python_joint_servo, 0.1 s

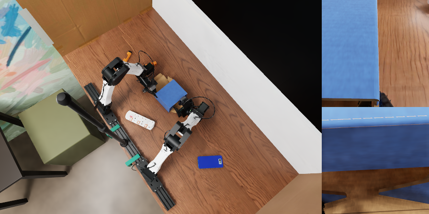R joints 14 138 94 -28 -57 -70, 435 -1 29, -4 85 -53, 100 5 1, 83. L joints 6 117 61 -37 71 95, 333 131 72, 8 -94 -34, -100 -9 0, 2. Camera 56 -272 1349, 19 24 -95, 81 -59 1
right.servo_j([0.242, 2.400, 1.636, -0.485, -1.002, -1.213])
right.gripper.move(0.083)
left.servo_j([0.111, 2.047, 1.059, -0.652, 1.235, 1.652])
left.gripper.move(0.002)

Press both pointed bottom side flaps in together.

right.servo_j([0.290, 2.379, 1.610, -0.456, -1.005, -1.167])
right.gripper.move(0.084)
left.servo_j([0.108, 2.041, 1.053, -0.643, 1.237, 1.649])
left.gripper.move(0.000)
